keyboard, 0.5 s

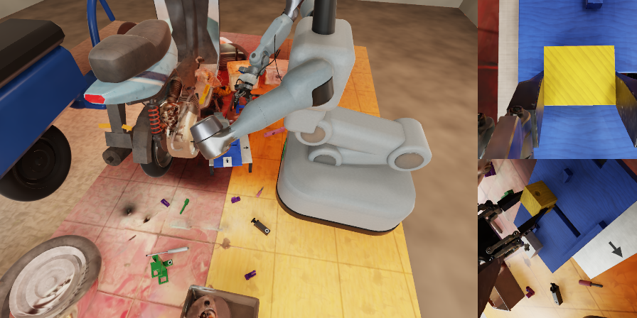R 3 853 1080, -34 71 -61, 55 68 49, 101. L -100 962 936, -4 86 50, 100 0 8, 43. Camera 1126, 0 76 65, 100 0 0

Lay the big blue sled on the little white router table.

L> w1 x43
